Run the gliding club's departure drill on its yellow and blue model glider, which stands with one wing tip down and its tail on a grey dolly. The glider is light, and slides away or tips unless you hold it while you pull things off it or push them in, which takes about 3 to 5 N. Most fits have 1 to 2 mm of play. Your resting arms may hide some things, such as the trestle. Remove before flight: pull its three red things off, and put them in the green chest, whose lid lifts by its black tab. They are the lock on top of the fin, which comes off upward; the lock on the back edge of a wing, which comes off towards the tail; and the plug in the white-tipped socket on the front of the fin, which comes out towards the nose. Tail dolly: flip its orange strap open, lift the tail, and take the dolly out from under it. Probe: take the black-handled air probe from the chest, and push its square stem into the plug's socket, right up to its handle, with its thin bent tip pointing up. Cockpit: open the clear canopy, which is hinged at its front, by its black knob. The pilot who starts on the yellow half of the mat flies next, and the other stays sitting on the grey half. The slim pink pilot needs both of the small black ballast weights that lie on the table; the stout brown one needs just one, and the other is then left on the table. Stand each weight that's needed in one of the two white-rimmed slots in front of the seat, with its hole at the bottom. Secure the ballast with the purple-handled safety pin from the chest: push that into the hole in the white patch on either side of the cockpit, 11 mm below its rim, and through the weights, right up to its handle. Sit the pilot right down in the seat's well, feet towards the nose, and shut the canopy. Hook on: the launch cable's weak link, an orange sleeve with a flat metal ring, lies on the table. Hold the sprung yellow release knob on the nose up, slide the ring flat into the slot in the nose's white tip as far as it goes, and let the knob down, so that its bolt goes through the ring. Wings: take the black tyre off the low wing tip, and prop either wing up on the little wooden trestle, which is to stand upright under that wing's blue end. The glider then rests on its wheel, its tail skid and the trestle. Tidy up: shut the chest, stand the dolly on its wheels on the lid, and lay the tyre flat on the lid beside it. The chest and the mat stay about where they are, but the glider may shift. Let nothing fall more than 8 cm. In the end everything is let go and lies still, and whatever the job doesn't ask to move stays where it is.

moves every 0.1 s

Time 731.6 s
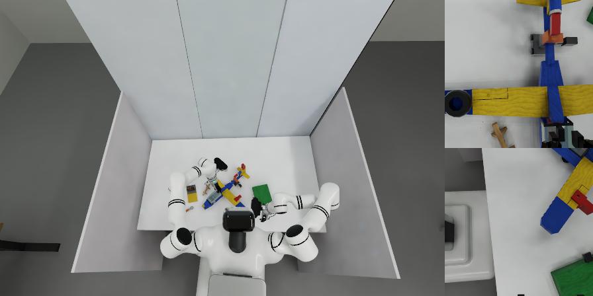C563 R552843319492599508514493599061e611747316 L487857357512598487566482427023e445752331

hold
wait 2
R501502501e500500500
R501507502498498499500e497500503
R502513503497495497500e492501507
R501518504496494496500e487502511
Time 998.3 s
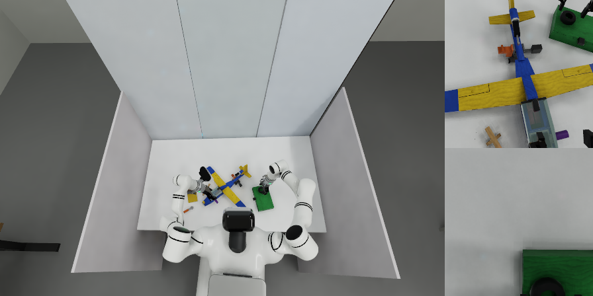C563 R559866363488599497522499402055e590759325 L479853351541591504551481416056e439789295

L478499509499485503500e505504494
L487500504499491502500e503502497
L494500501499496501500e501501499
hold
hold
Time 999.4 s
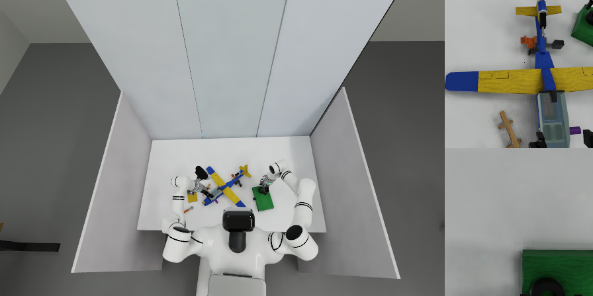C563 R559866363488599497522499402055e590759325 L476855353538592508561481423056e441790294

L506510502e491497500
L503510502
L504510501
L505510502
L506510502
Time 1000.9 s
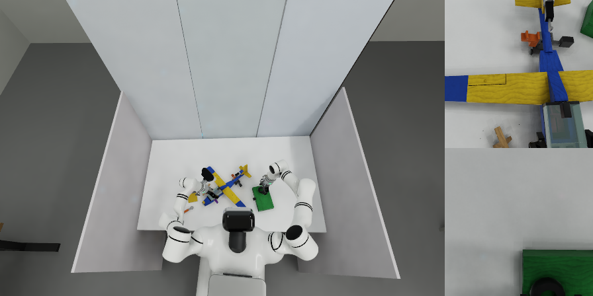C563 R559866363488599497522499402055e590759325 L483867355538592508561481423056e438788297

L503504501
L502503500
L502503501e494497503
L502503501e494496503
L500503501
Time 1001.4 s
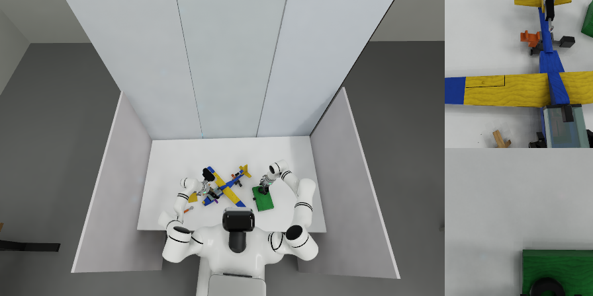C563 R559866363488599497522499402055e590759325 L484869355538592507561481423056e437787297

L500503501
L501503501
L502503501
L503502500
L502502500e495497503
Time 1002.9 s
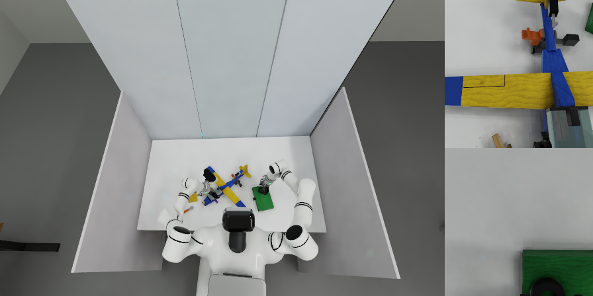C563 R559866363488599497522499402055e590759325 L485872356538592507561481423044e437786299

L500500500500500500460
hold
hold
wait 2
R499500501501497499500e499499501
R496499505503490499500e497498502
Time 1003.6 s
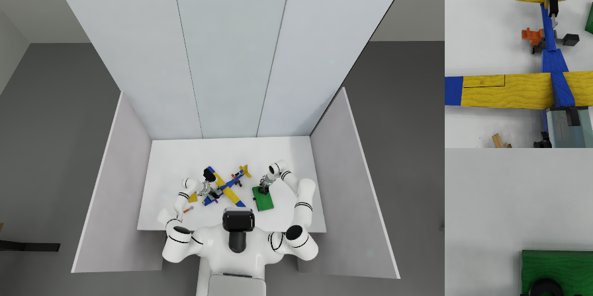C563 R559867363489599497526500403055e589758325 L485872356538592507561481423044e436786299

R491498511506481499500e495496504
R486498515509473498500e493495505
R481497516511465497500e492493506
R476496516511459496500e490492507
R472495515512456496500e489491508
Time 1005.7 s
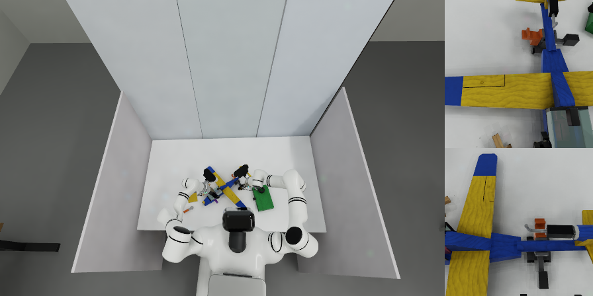C563 R528864368485597521580499560055e577748333 L485872356538592507561481423044e436786299

R496509502500500500490
R495510502500500500490e501521492
R496508500500499500494e505521491
R499510498499501500492
R499510500499500500493
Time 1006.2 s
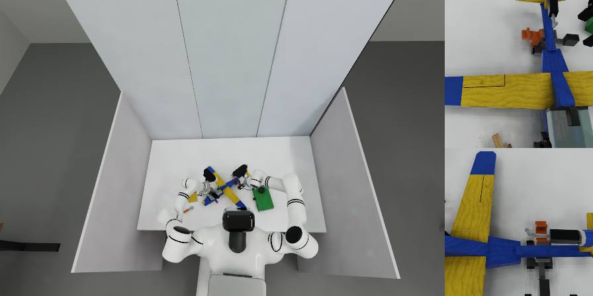C563 R527868370486597522579498561043e576755330 L485872356538592507561481423044e436786299

R496507501499500501495
R496507500499500501492e499515492
R496507500500500500493e499517492
R499509498499501500495
R498507499
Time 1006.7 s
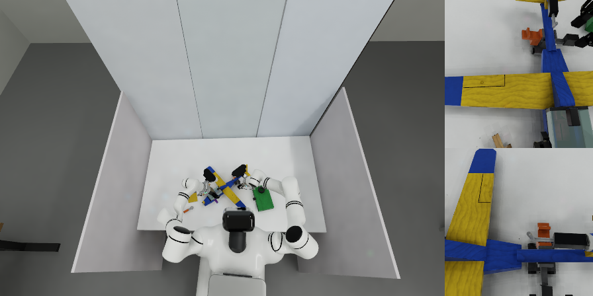C563 R526871371485597521579499561034e575760328 L485872356538592507561481423044e436786299

R498503500
R497503499500500500495
R497504499500500500495
R496505500
R497504500e497508496
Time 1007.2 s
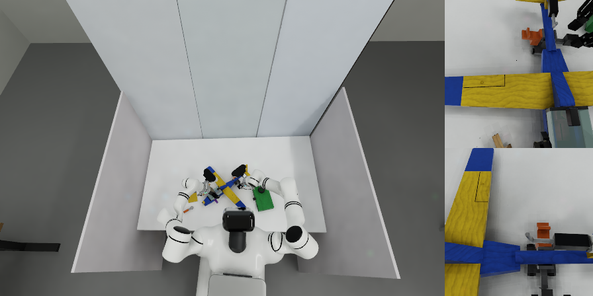C563 R525873372485597522579498561030e573762327 L485872356538592507561481423044e436786299

R496503500e498507496
R499505498
R499504498
R498504498
R497504499
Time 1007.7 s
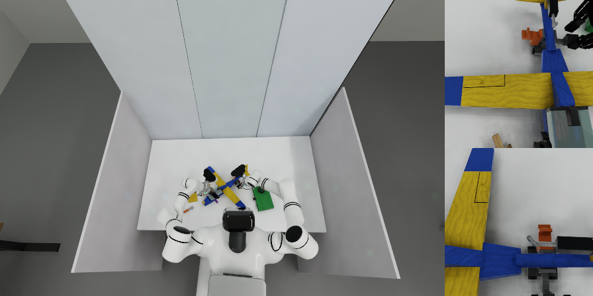C563 R525874373486597522579498561030e572763326 L485872356538592507561481423044e436786299

R498504499
R497503498
R497503499
R497504499
R498503499
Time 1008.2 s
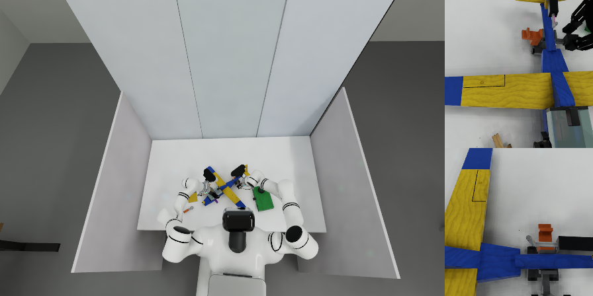C563 R525876373486597522579498561030e571764325 L485872356538592507561481423044e436786299

R497503498
R498502499499500501471
R498501498499500501471
R498500499500500500483
R499500499500500500488
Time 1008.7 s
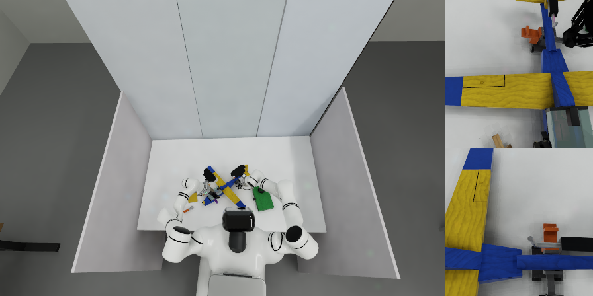C563 R524876373485597521580499561013e570765325 L485872356538592508561481423044e436786299

R499501499500500500488
R499501499500500500488
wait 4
L500501500501500497490
L499501499502500495490
L497501499503499493490
L497501499503499492490
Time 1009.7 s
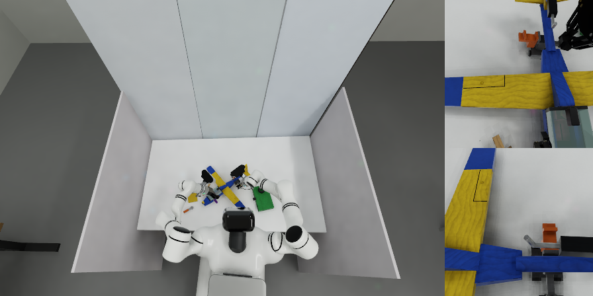C563 R524876373485597521580499561013e570765325 L485872356545589511558480421044e435787297

L497501499502499493490
L498501499501499496490
hold
hold
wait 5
R502499497
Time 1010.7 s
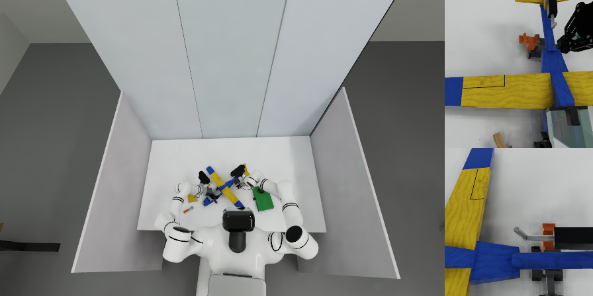C563 R524876372485597521580499561013e570765325 L484872356549586512558478422044e433787294

R503498495
R508498494
R511498496
R512499495
R511499494
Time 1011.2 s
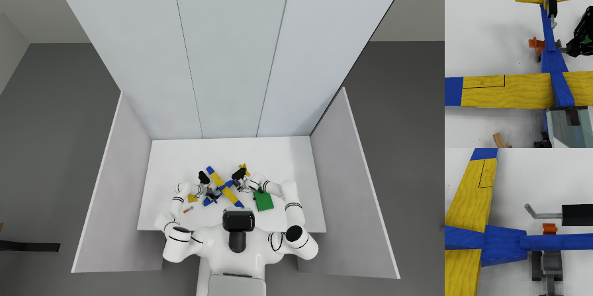C563 R526876368484597521579500561013e575764325 L484872356549586512558478422044e433787294

R512499494
R511499495
R512499495
R511499495e514504494
R509499498e511505494
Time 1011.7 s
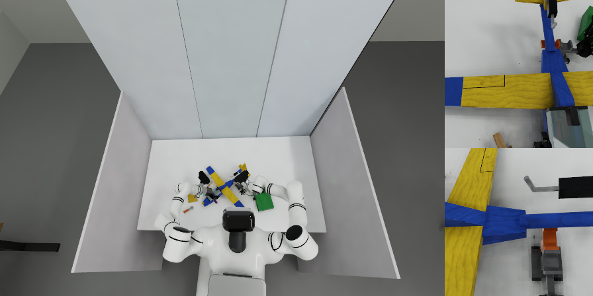C563 R529876363485597521579499561013e581765324 L484872356549586512558478422044e433787294

R508499498
R508499497
R508499498
R508499498
R507499498
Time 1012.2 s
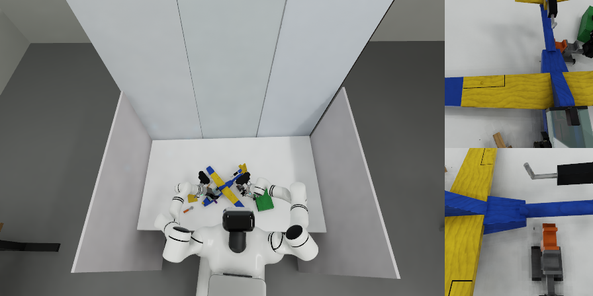C563 R531876361484597521579500561013e584766322 L484872356549586512558478422044e433787294

R508499498
R507499499
R506495501
R505491501
R505488503
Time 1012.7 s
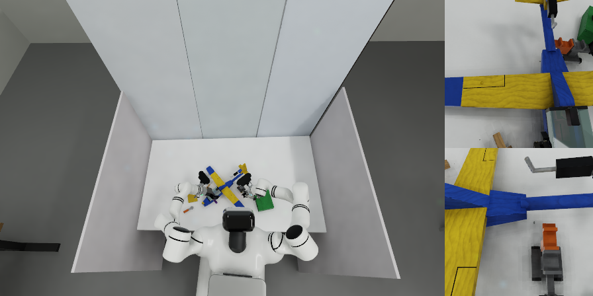C563 R532874359485597520579500561013e587765322 L484872356549586512558478422044e433787294

R504487505
R503491505
R502494504e504500498
R502496503
R502499503
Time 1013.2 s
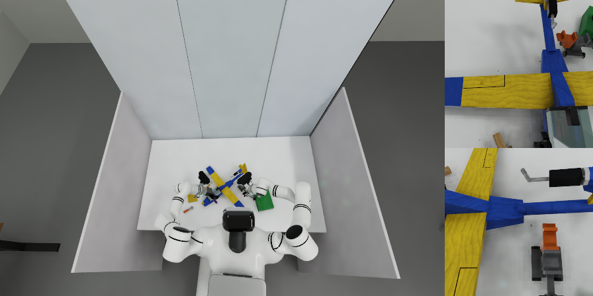C563 R533871359485597521579499561013e588764322 L484872356549586512558478422044e433787294

R502499503
R501499503
R501499502
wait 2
R501499502
hold
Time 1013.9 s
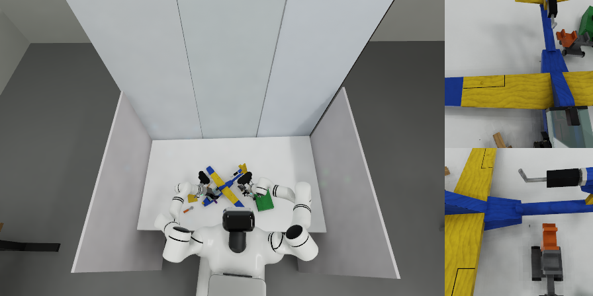C563 R533871360485597521579499561013e588764322 L484872356549586512558478422044e434787295

hold
L501500500499500502490
L502499501498500505490
L502499501498501505490
L502499501498501506490
L502499501497500507490
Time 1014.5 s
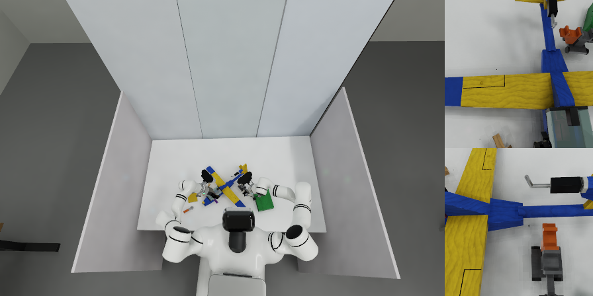C563 R533871360485597521579499561013e588764322 L485872356542590509560480423044e435786298

L503499501497500508490
L502499501498501507490
L502499500499501505490
L501499500499501504490
Le498495507
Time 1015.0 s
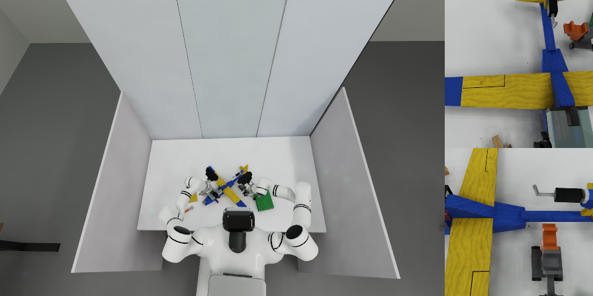C563 R533871360485597521579499561013e589764322 L486872356533594506562483423044e438785302

Le496496505
hold
hold
hold
R504498497e506499498
R513491490499498501490e520496493
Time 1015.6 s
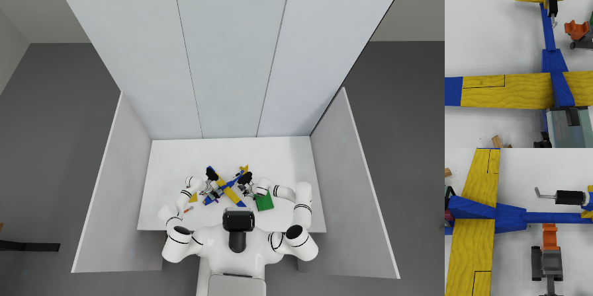C563 R534869359484596521579500562013e591763321 L486872356533594506562484423044e437784303

R526483483499497501490e535493486
R536479481500497500490e542490481
R535479481501496499490e538489480
R525486487e526492485
R512495494e511497493
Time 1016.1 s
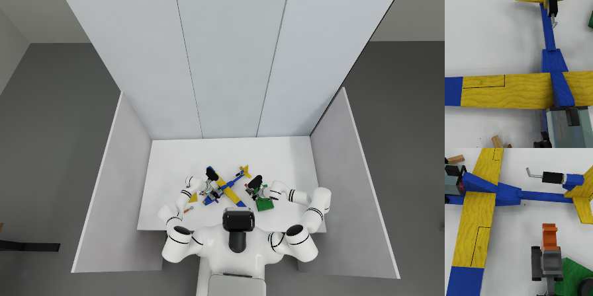C563 R546861351482596520575500566013e606759314 L486872356533594506562484423044e437784303

R504499498
hold
hold
hold
R509502497e506499495
R527505487e520496482
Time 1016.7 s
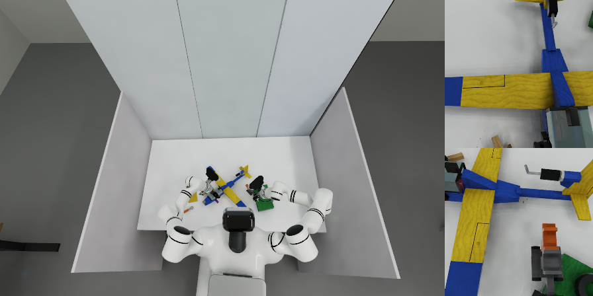C563 R548860350482596520575500566013e609758311 L486872356533594506562484423044e437784303

R547507474500499499490e534491466
R558508461e539487456
R553506458499500499490e534484456
R535503468e521487469
R515501485e508494487
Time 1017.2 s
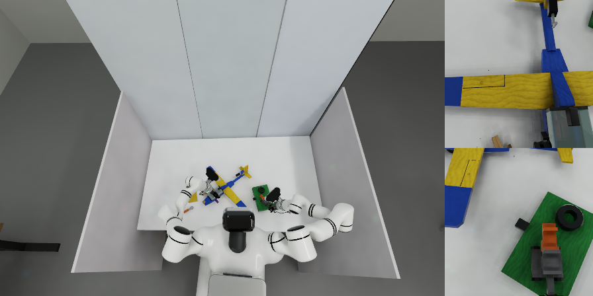C563 R570863334483597520574499567013e623753295 L486872356533594506562484423044e437784303

R502500497
hold
hold
hold
R499503499
R499505499
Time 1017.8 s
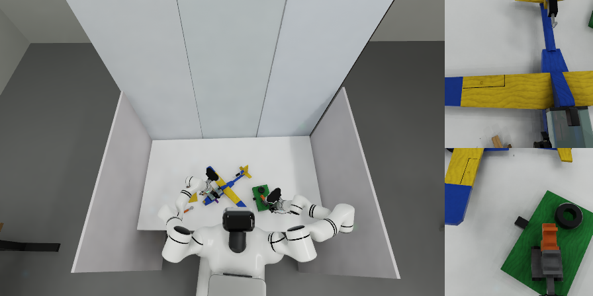C563 R570863334483597520574499567013e623753294 L486872356533594506562484423044e437784303

R499508499
R498510499
R498509499
R498507499
R498505499
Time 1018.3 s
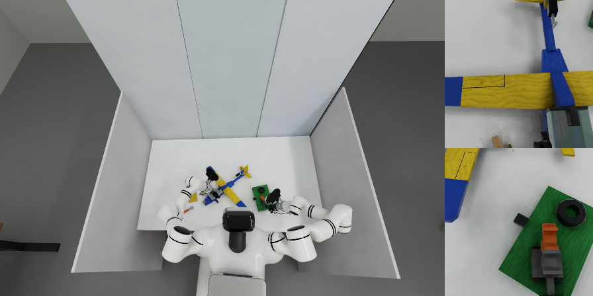C563 R570867334483597520574499567013e622755294 L486872356533594506562484423044e437784303

R498503498
R498501498499499500514
R499501499499499500512 Le497497503
R499501500500500500510 Le497497503
hold
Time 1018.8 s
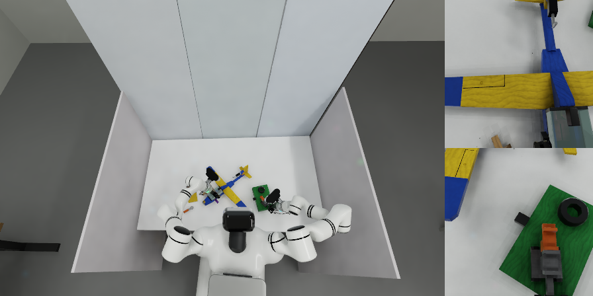C563 R570868334483597520574499568023e622755294 L486872356533594506562483423044e436784303

hold
hold
hold
L500500500500500500517
L500500500500500500517
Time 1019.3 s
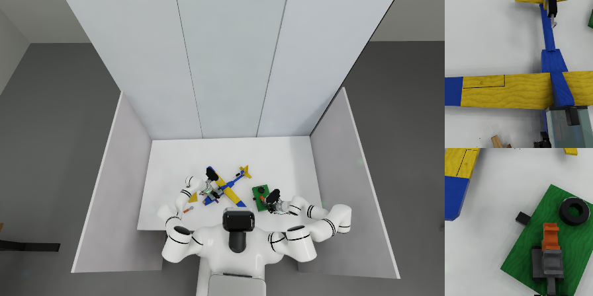C563 R570868334483597519574499568023e622756294 L486872356533594506561483423051e436784303

L500500500500500500514
hold
hold
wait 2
R501498499
R501496499
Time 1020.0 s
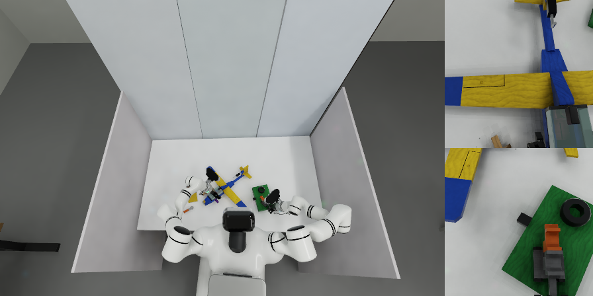C563 R569867333482597519573500568023e622755294 L486872356533594506561483423059e436784303

R502493499 L499498500
R504491499 L499495500
R504491498 L498492499
R505492498 L496490499
R504495499 L495490499
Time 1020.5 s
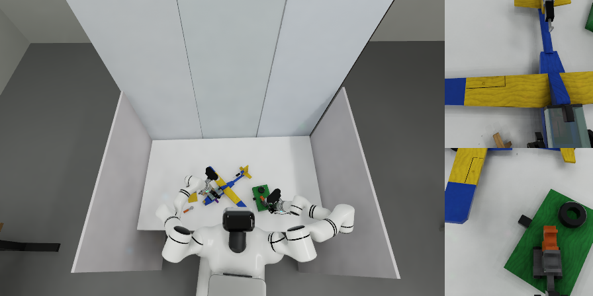C563 R570863333482597519573500568023e623753294 L485868356532594506561484423059e434783303

R504497500 L496489499
R503499500 L496489498
R502499500 L496489499
L496489499
L497489499
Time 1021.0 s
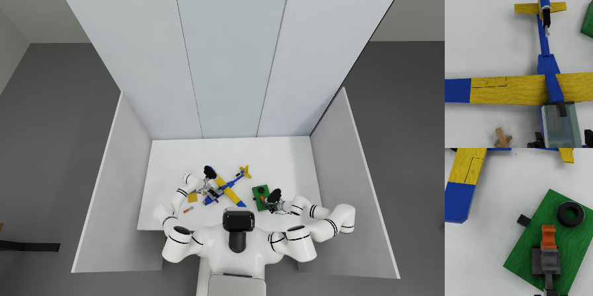C563 R570863333483597519573500568023e624752294 L483863356533594506561484423059e431782303

L498494499
L498495499
L498493498
L498493499
L498494499
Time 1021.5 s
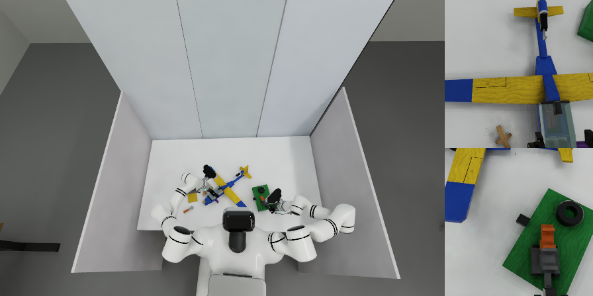C563 R570863333483597519574500568023e624752293 L482859356532594506561484423059e430781303

L498494499
L498494499
L498495500
L498495500
L498495499
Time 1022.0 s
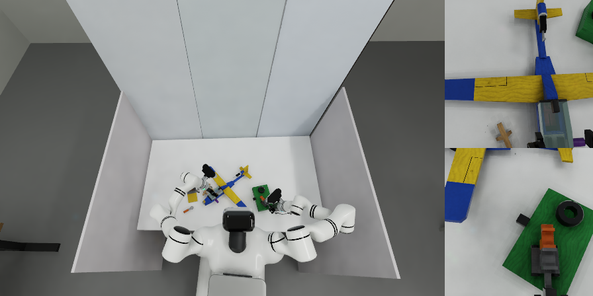C563 R571863333483597519574500568023e624752293 L481857355532594506561484423059e428780303

L499495500
L499496500
L499497500
L500497500
L499496500
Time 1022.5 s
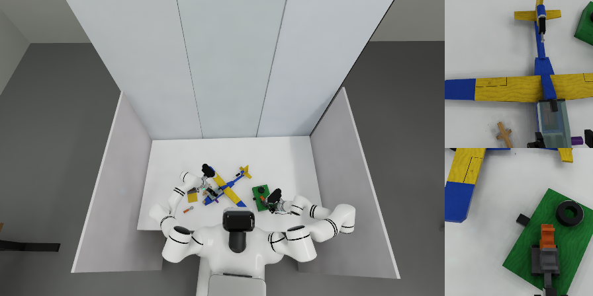C563 R571863333483597519574500568023e624752293 L481855355532594506562483423059e428779303

L499496500
L499496500
L500496500
L499496500
L499496500
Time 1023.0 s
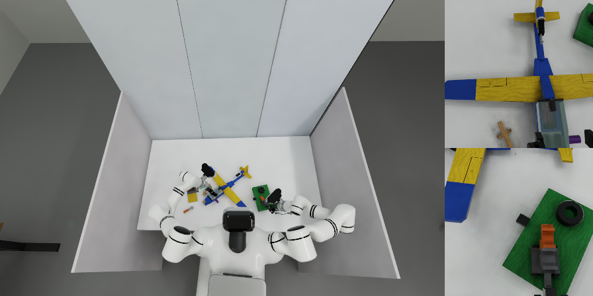C563 R571863333483597519574500568023e624752293 L481853355533594506561483423059e427779303

L499497500
L500497500
L500497500
L500498500
hold
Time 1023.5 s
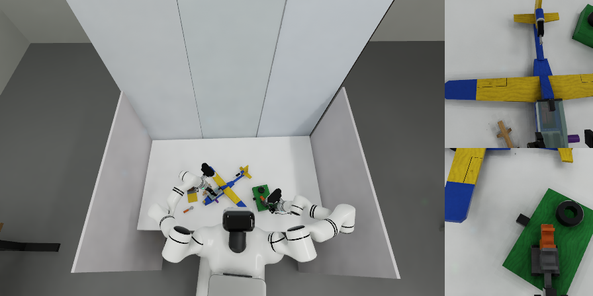C563 R571863333483597519574500568023e624752293 L481852355533594506561483423059e426779303

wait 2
L499500499e499500499
L497503496500502499500e495499496
L494508492500504497500e490498493
L490513488501506496500e485497489
L486515485501506496500e481495485
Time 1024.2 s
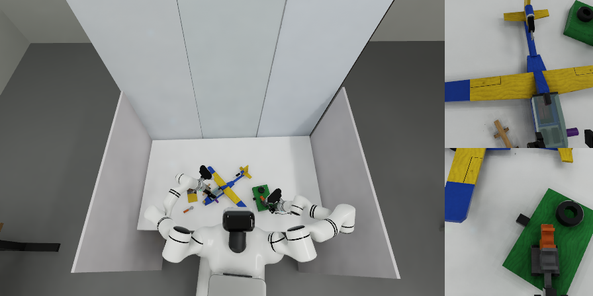C563 R571863333483597519574500568023e624752293 L478855352537593505554482418059e422777300

L483517482501506496500e479494483
L478518481503505495500e478492480
L473519480503503496500e476491476
L467520479503502497500e477489476
L463520479504500498500e478487475
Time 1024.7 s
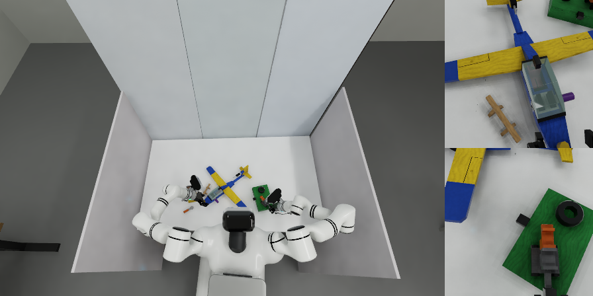C563 R571863333483597519574500568023e624752293 L466864342545589507544484412059e411773290

L456521479504498500500e479486474
L452520479505497502500e482485475
L450518479504495504500e484484476
L450516478503495506500e487485478
L452514480503496507500e489486481
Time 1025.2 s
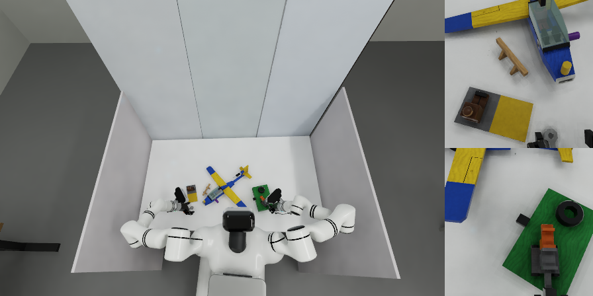C563 R571863333483597519574500568023e624752293 L442873332539591517549495413059e402765278

L457511481502497506500e492488484
L467508484501497505500e494491488
L480505490501497503500e496494493
L492502495e499497497
L497501498
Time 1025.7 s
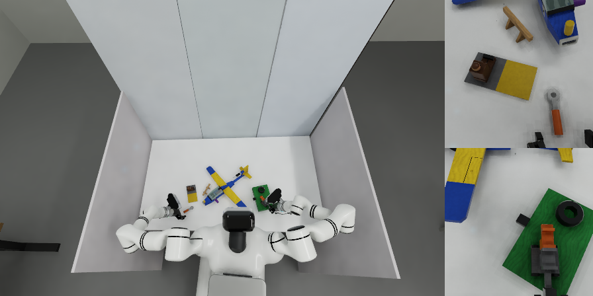C563 R571863333483597519574500568023e624752293 L431875327533592520552500414059e400762274

L499501499
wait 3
L500502500499500501493
L502503501499500500493
L504502504501501500483
L506503504500500500487
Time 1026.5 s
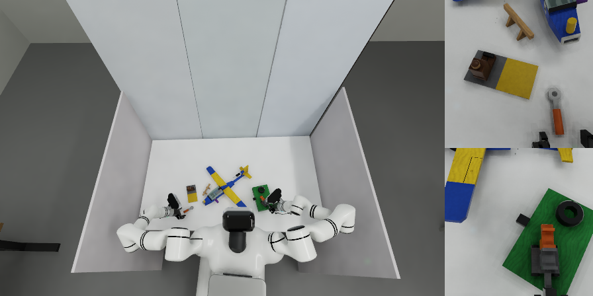C563 R571863333483597519574500568023e624752293 L431876328533593519552499415045e400762275

L508504504500501500480
L508503505501501500486
L505505504500500500485
L505506504500501500492
L505504503
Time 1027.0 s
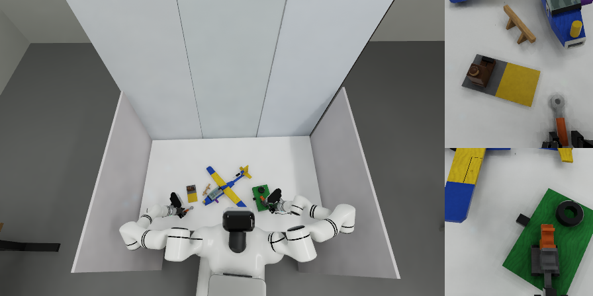C563 R571863333483597519574500568023e624752293 L434879330533592519552500414022e402764277

L504504501
L503505501
L502505501
L502503502
L502502502
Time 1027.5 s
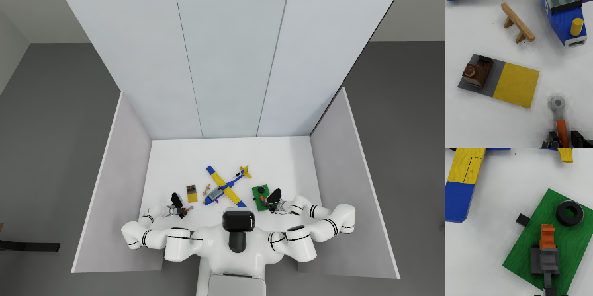C563 R571863333483597519574500568023e624752293 L435881330533592519551500414022e403766277

L502501501500500500478
L501500501500500500478
L500500501500500500489
L500500501500500500490
L501500501500500500490
L501497500
L501494500
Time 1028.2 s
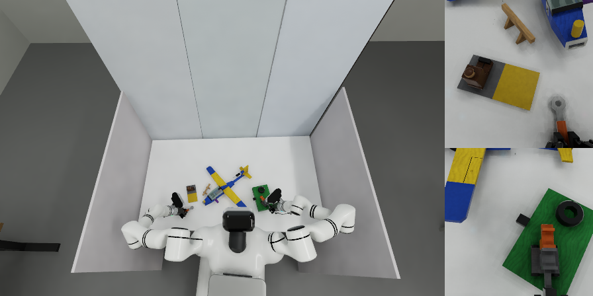C563 R571863333483597519574500568023e624752293 L436880330533592519552499415011e402765278

L499490500
L498489500
L499492500
L499496499
L499498499
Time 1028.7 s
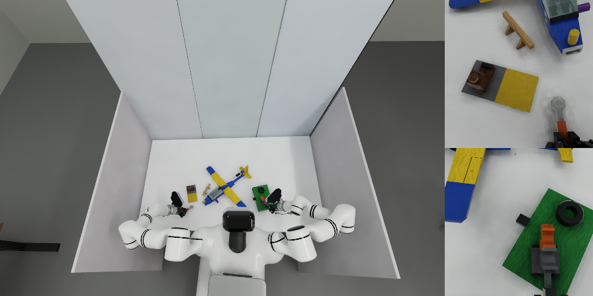C563 R571863333483597519574500568023e623752294 L435876330533592519552499414011e401762278

hold
hold
hold
R475490502501498503500e497501507
R432468504504493509500e490504520
R419460504506491512500e488504523
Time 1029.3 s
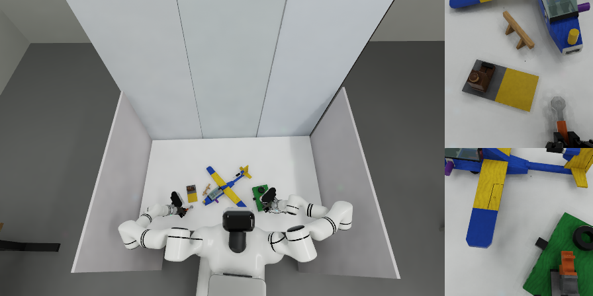C563 R555855334475594522571503571023e622753297 L435876330533592519552499414011e400762277

R455477501504494507500e493502512
R492496499
hold
hold
hold
R494502501500499501500e497503502
